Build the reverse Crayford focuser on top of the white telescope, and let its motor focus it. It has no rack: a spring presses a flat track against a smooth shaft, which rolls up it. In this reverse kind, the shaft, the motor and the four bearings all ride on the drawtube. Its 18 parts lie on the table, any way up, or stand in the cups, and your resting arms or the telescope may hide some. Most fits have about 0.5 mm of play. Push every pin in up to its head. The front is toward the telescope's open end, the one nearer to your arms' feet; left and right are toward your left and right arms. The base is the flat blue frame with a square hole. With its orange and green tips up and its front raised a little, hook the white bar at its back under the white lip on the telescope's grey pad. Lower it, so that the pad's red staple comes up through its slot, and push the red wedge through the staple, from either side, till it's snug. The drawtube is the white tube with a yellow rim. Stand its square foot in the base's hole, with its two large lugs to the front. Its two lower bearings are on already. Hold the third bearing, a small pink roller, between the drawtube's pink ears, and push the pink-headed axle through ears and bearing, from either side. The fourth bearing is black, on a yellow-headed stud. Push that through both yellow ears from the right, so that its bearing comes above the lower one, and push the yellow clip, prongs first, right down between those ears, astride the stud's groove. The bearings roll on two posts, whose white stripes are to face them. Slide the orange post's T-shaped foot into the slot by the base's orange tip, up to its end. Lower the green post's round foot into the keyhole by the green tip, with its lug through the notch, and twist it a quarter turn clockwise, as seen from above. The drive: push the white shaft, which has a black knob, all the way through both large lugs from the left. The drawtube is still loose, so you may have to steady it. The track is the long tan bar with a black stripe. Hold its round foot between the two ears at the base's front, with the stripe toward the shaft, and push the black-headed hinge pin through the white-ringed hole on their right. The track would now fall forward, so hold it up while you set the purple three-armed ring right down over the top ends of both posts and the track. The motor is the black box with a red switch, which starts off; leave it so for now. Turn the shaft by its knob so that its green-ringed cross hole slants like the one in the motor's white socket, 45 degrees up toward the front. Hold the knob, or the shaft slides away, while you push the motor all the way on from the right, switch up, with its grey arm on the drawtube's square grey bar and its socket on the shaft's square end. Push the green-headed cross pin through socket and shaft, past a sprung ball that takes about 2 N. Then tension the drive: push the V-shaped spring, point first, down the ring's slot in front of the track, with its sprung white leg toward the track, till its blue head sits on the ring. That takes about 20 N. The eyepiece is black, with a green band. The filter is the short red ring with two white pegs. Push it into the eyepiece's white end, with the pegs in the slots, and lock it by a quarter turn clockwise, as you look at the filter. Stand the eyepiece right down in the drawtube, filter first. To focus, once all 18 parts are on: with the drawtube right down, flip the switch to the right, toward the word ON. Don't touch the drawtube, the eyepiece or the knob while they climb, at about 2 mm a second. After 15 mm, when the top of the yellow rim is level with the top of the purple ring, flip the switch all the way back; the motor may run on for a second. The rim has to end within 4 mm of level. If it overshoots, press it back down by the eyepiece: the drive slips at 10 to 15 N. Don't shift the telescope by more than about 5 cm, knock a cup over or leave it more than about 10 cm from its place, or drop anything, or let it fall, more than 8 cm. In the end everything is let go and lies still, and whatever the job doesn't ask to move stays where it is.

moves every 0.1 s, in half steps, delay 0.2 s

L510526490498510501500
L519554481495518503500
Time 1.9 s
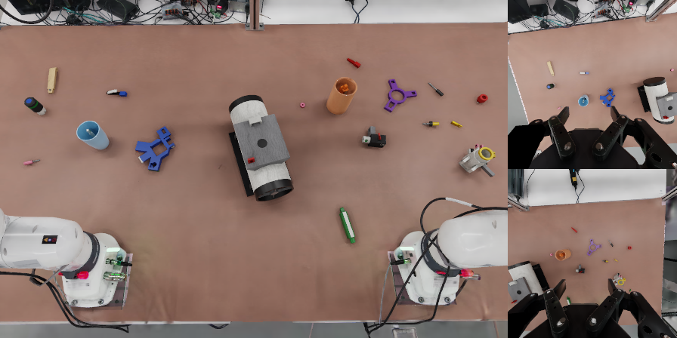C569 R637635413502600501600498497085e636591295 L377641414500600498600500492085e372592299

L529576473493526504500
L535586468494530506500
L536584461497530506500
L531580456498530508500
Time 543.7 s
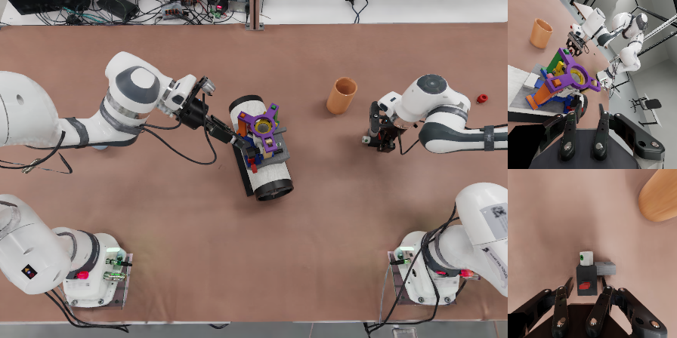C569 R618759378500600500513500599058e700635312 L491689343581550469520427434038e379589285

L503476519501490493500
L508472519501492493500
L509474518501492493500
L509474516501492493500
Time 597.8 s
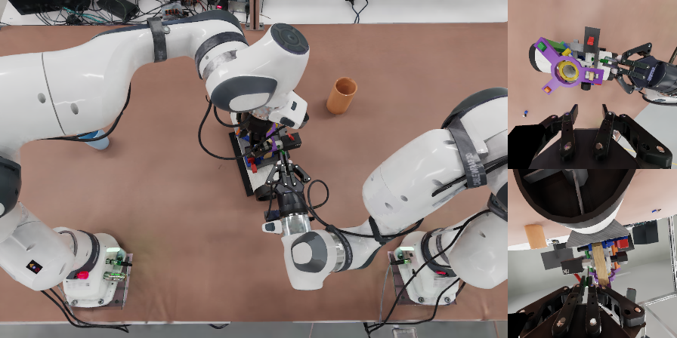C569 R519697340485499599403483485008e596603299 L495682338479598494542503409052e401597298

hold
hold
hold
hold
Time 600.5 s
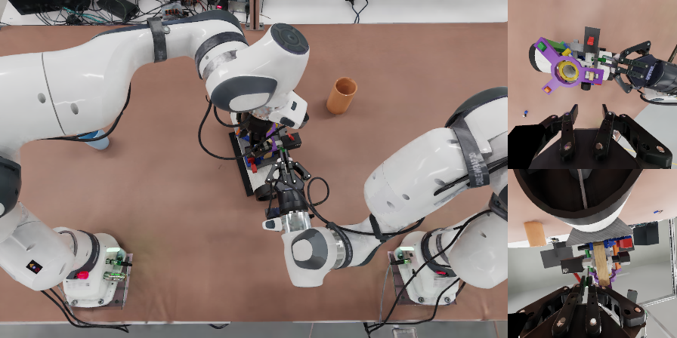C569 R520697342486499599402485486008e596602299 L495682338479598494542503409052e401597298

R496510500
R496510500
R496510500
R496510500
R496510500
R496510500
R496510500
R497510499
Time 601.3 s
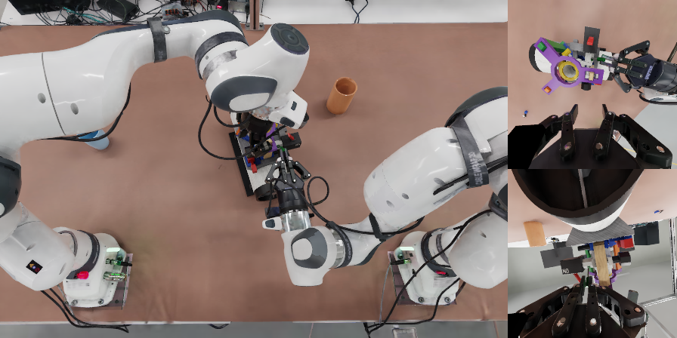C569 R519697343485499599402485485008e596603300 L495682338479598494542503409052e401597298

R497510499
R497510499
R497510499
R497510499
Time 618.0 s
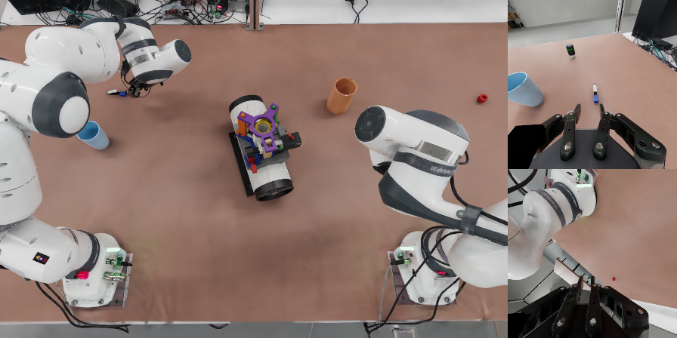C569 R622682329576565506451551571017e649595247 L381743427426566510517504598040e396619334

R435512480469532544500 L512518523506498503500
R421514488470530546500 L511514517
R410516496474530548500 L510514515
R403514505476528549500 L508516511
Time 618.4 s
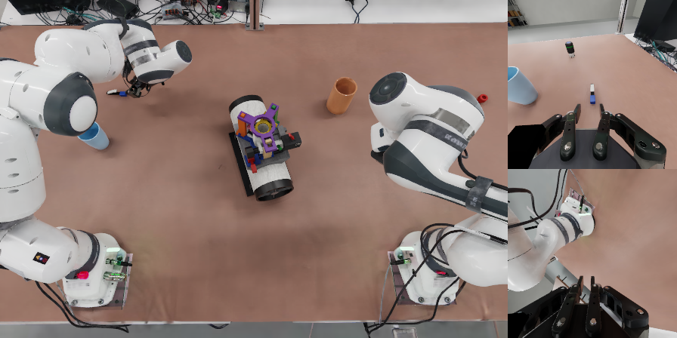C569 R616684326562578488452549573017e648594250 L380745429425565510514502599040e397623337

R396510510479528550500 L506514508
R393508516482526551500 L505508504
R391504520483526552500
R417500515487518539500 L499494503
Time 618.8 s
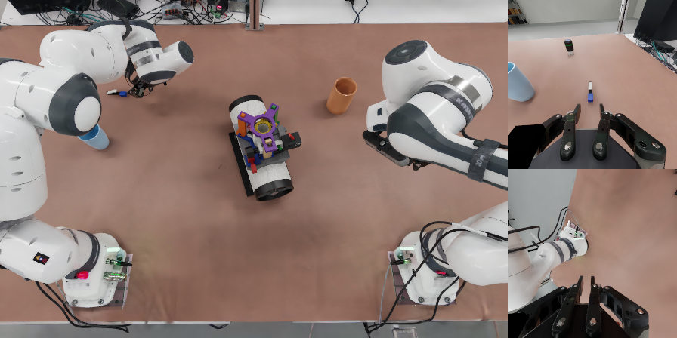C569 R603686327540588473452545576017e646592255 L381748431425565510513500599040e398625338

R417498519489516540500 L496490502
R410496523491516543500 L496492500
R422494519493514538500 L495494498
R420492525494516540500 L496496497
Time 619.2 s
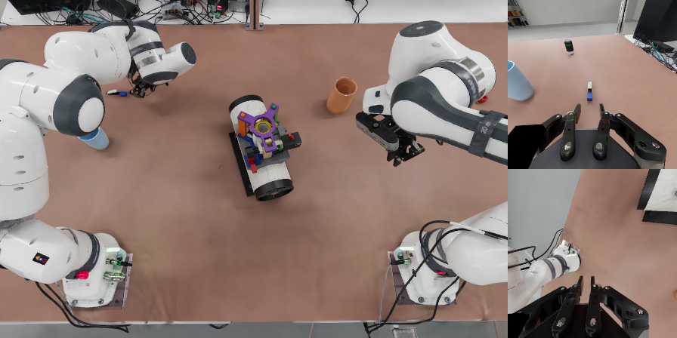C569 R591687330519592467453538579017e645591259 L382748431424564510513500599040e399626339

R411490529495516541500 L496496497
R421490526495514537500 L498496496
R419488530496514539500 L498496496
R411488537498516542500 L498498496
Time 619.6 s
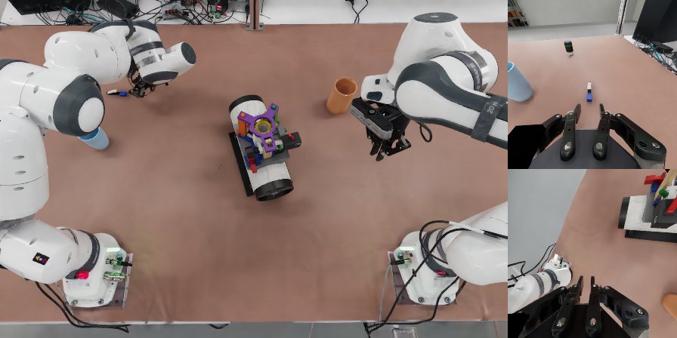C569 R579687335497594466454529584017e644591261 L382748431424564510514500599040e399626339

R421488531497514538500 L498498496
R420486536501516540500 L500498496
R414484539500518543500 L500498496
R426486531502514538500 L500498496
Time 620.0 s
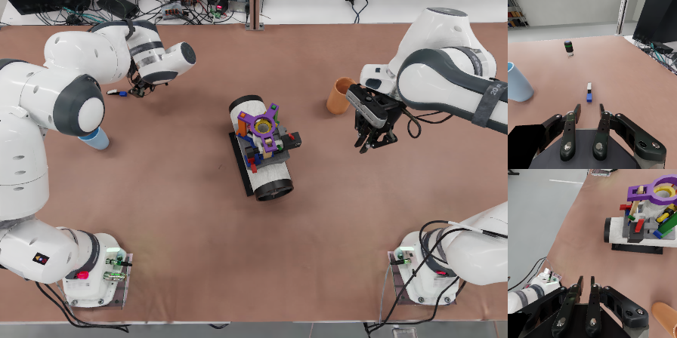C569 R570687339481593467457522587017e644590263 L381748431424564510513500599040e399626339

R427488530502514538500 L500498496
R431488528504514537500 L500498496
R430488526504514537500
R449490516503508528500
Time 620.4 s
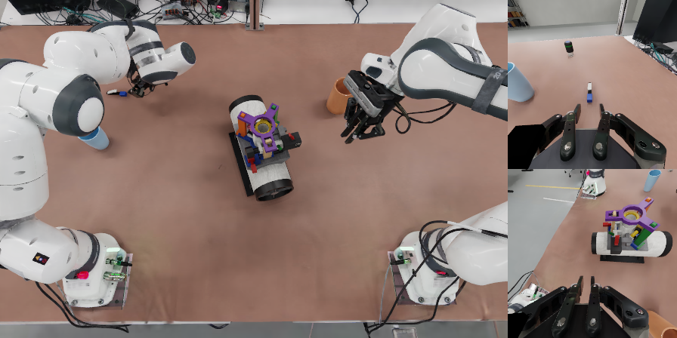C569 R559685347461588473463512592017e643590265 L381747431424564510513500599040e399626339

R456490512502508524500
R458490511501506522500
R458488511502506521500 L504504503
R462490509502506521500 L502502504
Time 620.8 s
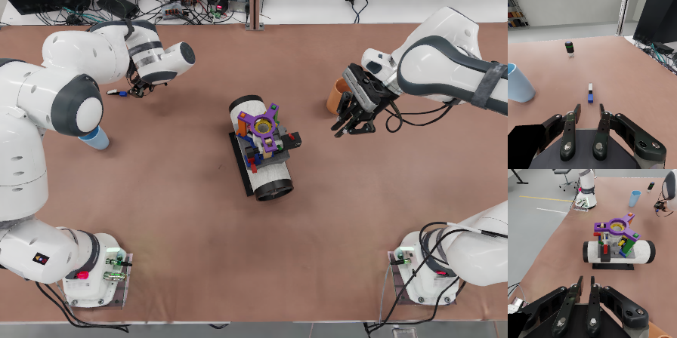C569 R555684350452585477466507594017e643590266 L381747431424564510513500599040e398625338

R464492508501506520500
R467492506501506520500
R469492505501504518500
R470492507502504517500
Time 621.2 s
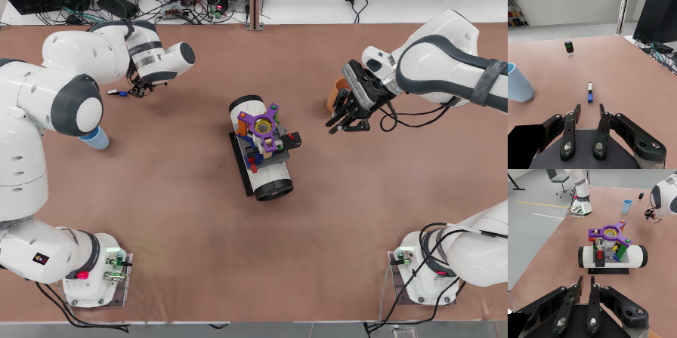C569 R551684352446582480469503595017e643589267 L381747431424564510514500599040e398625338

R473492505501504515500
R478492501500502513500
R482494496499500512500
R484494495500500509500
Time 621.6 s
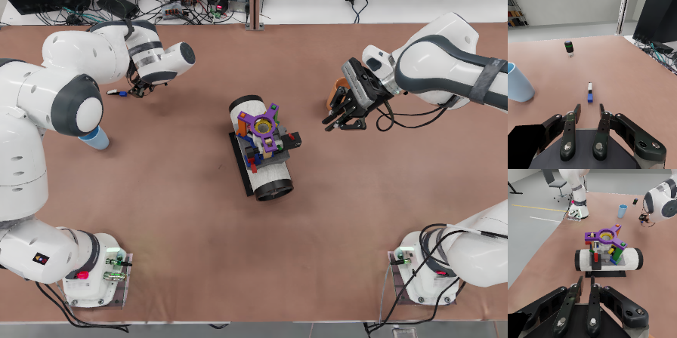C569 R549683354442580482472501596017e643589268 L381747431424564510514500599040e398625338

R485494497500500509500
R484494495500500509500
R488494495499500507500
R494496497
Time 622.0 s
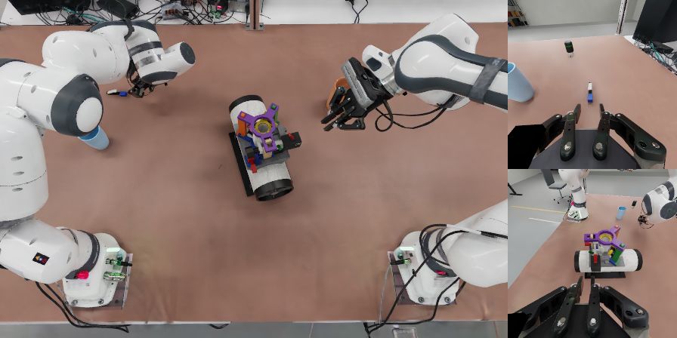C569 R548683354441579482472501596017e643589268 L381747431424564510514500599040e398625338

hold
hold
hold
hold
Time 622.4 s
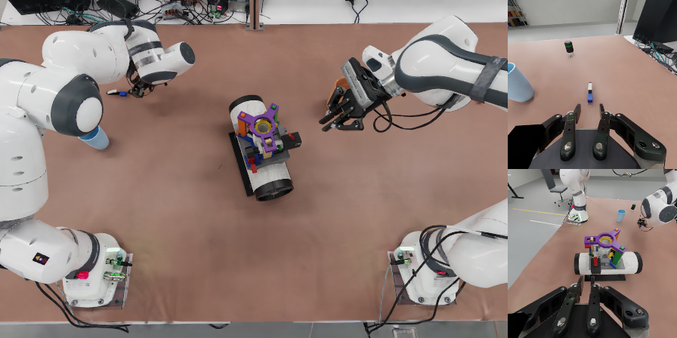C569 R546683353439577482472500596017e643589268 L381747431424564510514500599040e398625338

L478516501499500498489
L460528501499500498489
L448538501499498498490
L447540499
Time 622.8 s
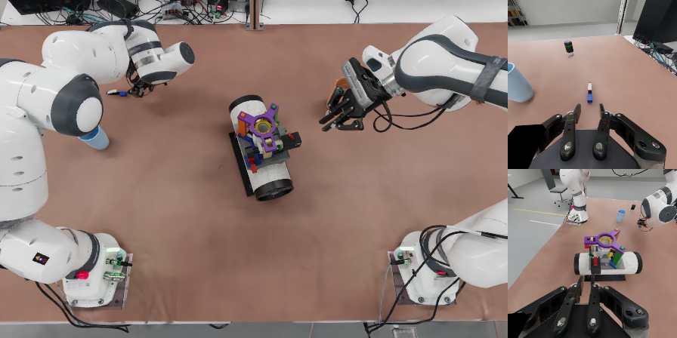C569 R546683353439577482472500596017e643589268 L380748431424564511514500599030e398625339

L456540499
L466536500
L475532500
L484526500
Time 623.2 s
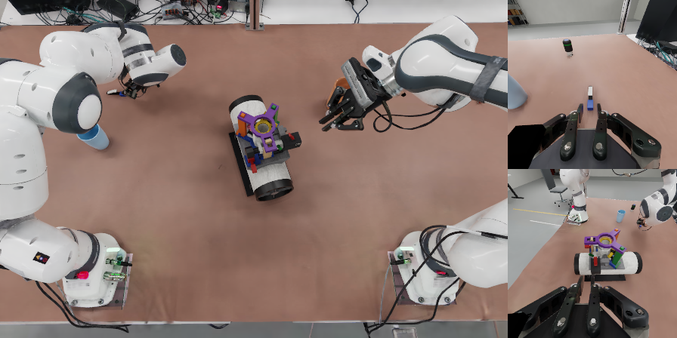C569 R546683353439577482472500596017e643589268 L372752432424565510513500599030e397626340

L486524499
L486524499
L487522500
L488522499
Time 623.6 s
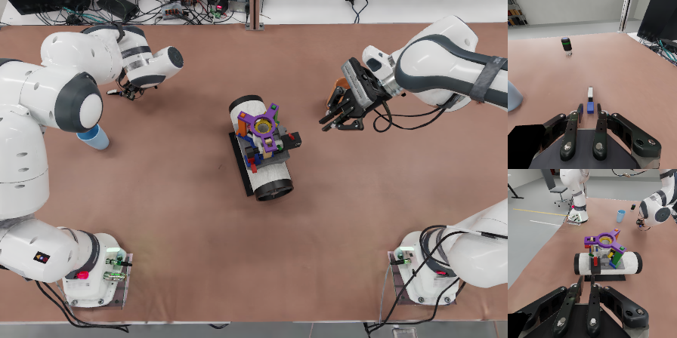C569 R546683353439577482472500596017e643589268 L370754432424565510513500599030e396627341

L490520498
L493520499
L493518499
L493518499
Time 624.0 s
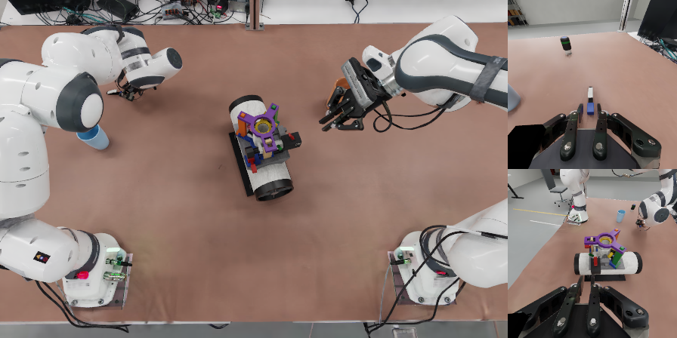C569 R546683353439577482472500596017e643589268 L369755432424565510513501599030e396628341

L493518499
L494518501
L494516501
L494514501
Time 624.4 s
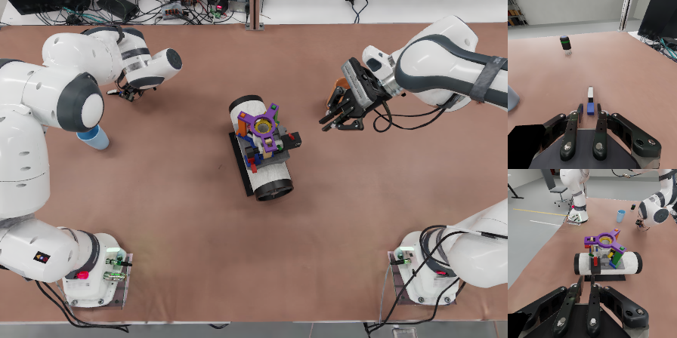C569 R546683353439577482472500596017e643589268 L369756432424565510514501599030e396628341

L496514500
L496512500
L496512500
L498510501
L501506502
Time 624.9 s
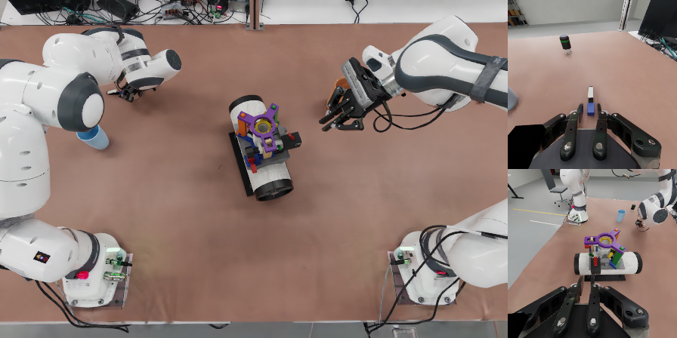C569 R546682353439577482472500596017e644589268 L368757432424565510513501599030e396629342

L504502503
L504498503
L505498504
L504498503
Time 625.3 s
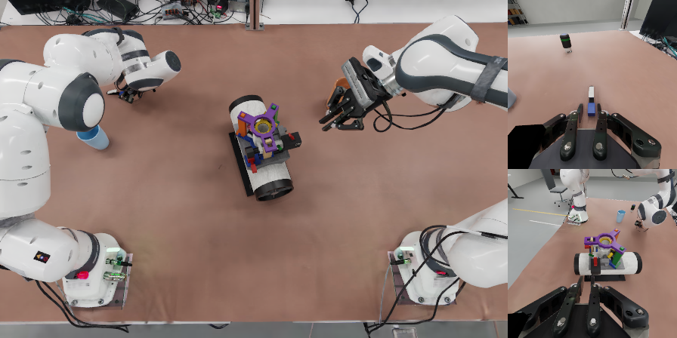C569 R546682353439577482472500596017e644589268 L368758431424565510513500599030e396629342

hold
hold
hold
hold
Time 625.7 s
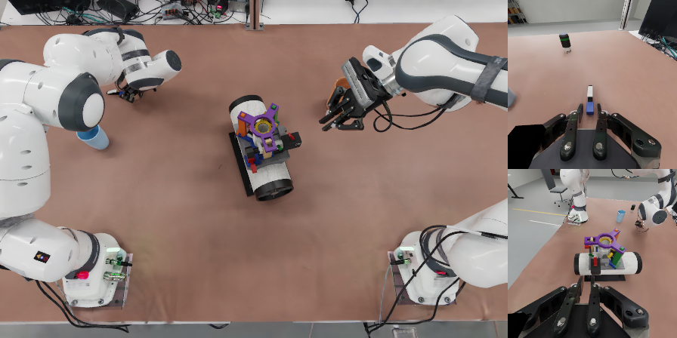C569 R546682353439577482472500596017e644589268 L368758432425565510513500599030e396629342

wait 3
L499498498498500501470
L499498498498500501470
L499498498498500501470
L500500500498500501485
L500500500498500501485
